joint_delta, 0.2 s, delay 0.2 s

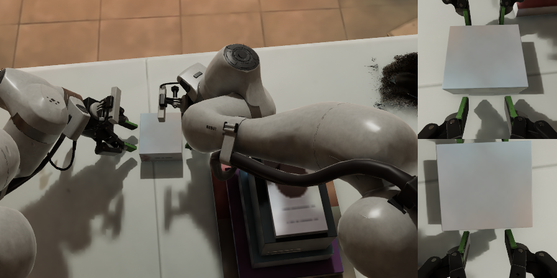R joints 8 49 20 -90 2 144 -66, 652 43 33, 2 31 -95, 100 -6 0, 54. L joints 16 48 -17 -92 -37 126 125, 662 185 30, -5 -67 -74, -100 7 0, 55. Camera 127 47 1104, 43 -4 -90, -9 -100 0

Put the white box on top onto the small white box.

R521515496531495490519501 L486497494493496518489499
